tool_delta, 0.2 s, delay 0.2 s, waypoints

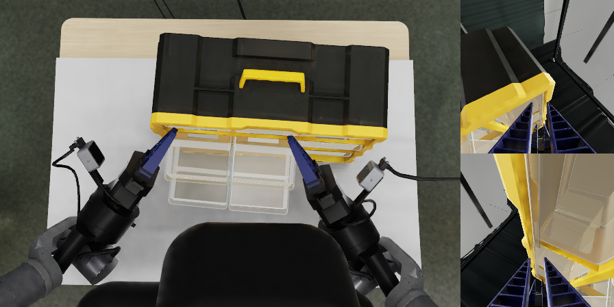R 106 952 169, -47 -42 77, 3 87 50, 21. L -100 952 183, 57 -42 71, -3 -87 -49, 22. Camera 1233, 0 99 16, 100 0 0

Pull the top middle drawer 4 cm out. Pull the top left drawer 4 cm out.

R505500505500500500479 L504501507501499499478
